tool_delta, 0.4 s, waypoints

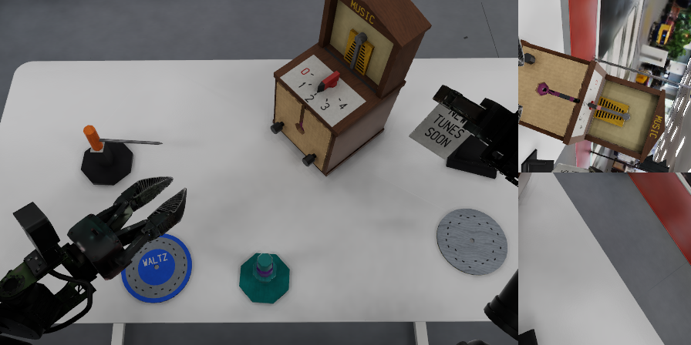R 344 689 459, -2 69 72, 84 40 -36, 83. L -135 666 297, 70 11 71, 71 -26 -66, 32. Camera 858, -1 90 44, 100 1 0

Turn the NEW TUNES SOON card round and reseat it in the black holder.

R423417450528486545459 L510571565446492486499
